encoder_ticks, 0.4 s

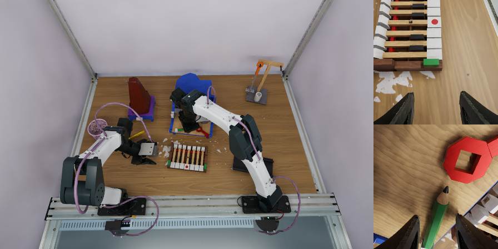R joints 43 132 118 -70 -2 112, 342 22 80, 5 9 -99, -93 -35 -8, 34. L joints -5 81 44 -56 45 94, 189 169 87, -10 -70 -71, -99 14 1, 43. Camera -146 26 968, 50 0 -87, -1 -100 -1
2540,3548,3388,1250,2026,3328,34,1992,2975,2546,1414,2557,3117,43

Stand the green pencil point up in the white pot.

2540,3540,3368,1272,2026,3328,34,1992,2975,2546,1414,2557,3117,43
